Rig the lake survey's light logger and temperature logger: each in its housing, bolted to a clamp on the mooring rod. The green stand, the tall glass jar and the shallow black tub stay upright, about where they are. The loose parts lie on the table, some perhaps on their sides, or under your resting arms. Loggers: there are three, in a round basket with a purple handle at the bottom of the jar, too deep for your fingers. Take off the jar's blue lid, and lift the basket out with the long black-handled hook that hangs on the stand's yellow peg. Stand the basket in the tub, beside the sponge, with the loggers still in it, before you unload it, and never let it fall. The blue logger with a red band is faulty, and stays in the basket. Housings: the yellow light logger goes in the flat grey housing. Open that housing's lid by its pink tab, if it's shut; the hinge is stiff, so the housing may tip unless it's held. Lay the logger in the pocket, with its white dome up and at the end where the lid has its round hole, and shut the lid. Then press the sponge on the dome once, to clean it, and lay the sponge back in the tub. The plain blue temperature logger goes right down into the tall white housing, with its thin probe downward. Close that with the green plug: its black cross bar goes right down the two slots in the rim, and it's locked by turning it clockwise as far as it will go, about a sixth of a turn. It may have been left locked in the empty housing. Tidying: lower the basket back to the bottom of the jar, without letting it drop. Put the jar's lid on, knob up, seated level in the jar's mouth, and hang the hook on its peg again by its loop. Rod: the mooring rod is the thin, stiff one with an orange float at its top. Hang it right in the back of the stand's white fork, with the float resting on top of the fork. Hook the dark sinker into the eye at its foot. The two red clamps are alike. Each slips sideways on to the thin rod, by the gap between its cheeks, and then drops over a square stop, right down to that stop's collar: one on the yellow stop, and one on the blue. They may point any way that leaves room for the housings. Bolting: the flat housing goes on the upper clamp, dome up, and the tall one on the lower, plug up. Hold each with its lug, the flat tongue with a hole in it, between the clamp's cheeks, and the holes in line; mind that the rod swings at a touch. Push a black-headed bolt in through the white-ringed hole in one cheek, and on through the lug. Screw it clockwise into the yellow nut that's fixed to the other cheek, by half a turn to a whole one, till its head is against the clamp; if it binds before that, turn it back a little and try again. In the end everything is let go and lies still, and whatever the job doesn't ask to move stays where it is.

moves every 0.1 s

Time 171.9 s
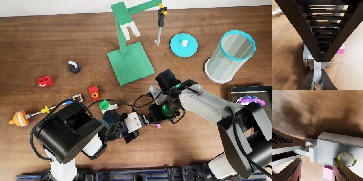C569 R516716297462591483585542533043 L509717296582548532537501407009

R504481515507501496540
R505474517509501496534
R509471518510502494514
R526472518512502493500
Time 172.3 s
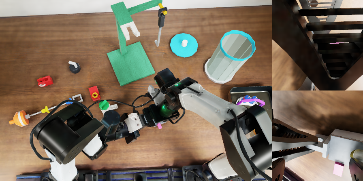C569 R516711294462590479584543533079 L510717295583547531535499406009

R537472517514502494500 L498503502
R544473515515501495500 L497502502
R530480509512498498500 L498501502
R530482503510497498500 L498501502
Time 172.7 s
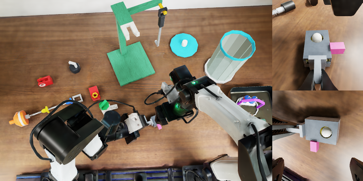C569 R528707296466593487587536533080 L510717295583547531535499406009

R533480501510497499500 L498501501
R539476500511497499500 L499501501
R540476500513498499500
R541479499512498499500
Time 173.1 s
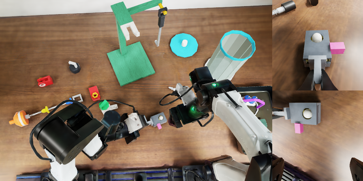C569 R540702293467594491588534532080 L510717296582547531535500406009

R542480498512499498500
R543482499512501497500
R543482498513502497500
R544483498512503496500
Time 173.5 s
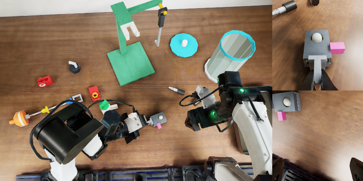C569 R554698291467594500591532528080 L510717296582547531536500407009

R544484498512503495500
R545486498511504494500
R545486497511505493500
R545487496511504492500
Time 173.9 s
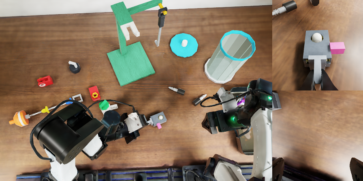C569 R568696288470595509594528518080 L510717296582547532536500407009

R546487496510504491500
R547487496509503490500
R548488497509501489500
R550488498508500489500
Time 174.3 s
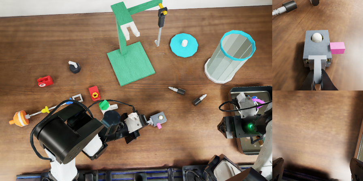C569 R581696285475595516597524510080 L510717296582547532536500407009

R551488499507498489500
R553489500507496488500
R554490500507494487500
R554491499506492487500
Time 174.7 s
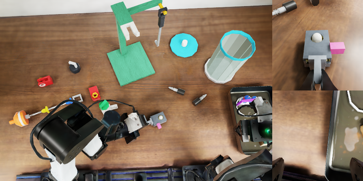C569 R595698283479596520598519510080 L510717296582547532536500407009

R554493499505490487500
R554494499504488486500
R554495498504488487500
R551496498503487487500
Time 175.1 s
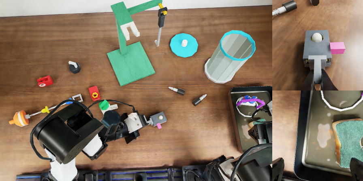C569 R609700282484596522598512518080 L510717296582547532536500407009

R547497499503487488500
R540496500502488489500
R536494500502490489500
R529491501502493490500
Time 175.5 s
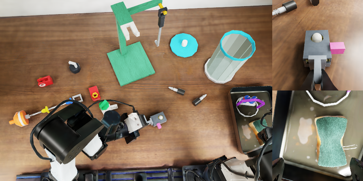C569 R617704281486596522596508528080 L510717296582547532536500407009

R522493502502495492500
R517495503501497493500
R515497504501499493500
R512498504501499494500
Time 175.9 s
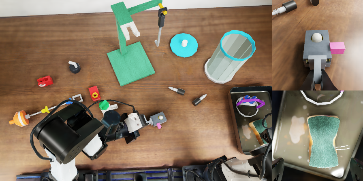C569 R620705282489597523595504531080 L510717296582547532536500407009

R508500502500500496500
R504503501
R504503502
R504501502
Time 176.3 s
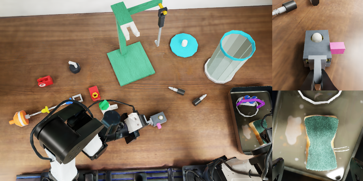C569 R621707282489597523595503531080 L510717296582547532536500407009

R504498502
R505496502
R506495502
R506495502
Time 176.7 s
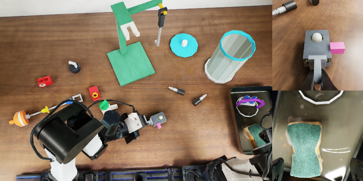C569 R620708282489597523595503532080 L510717296582547532536500407009

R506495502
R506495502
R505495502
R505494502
